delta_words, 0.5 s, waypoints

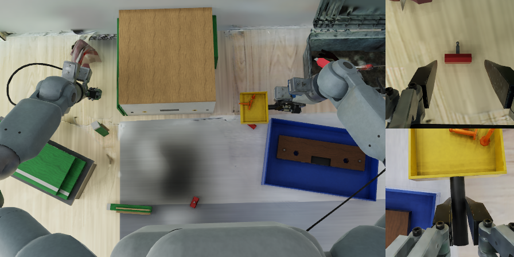R 278 1236 299, -32 95 -1, -1 1 100, 16. L -346 1280 365, 7 95 29, 98 0 -22, 54. Camera 1330, 0 98 18, 100 0 0

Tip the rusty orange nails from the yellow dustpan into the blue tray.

R right 38 up 13 near 41 cw 2 close 16 L right 0 tipaway 0 open 1
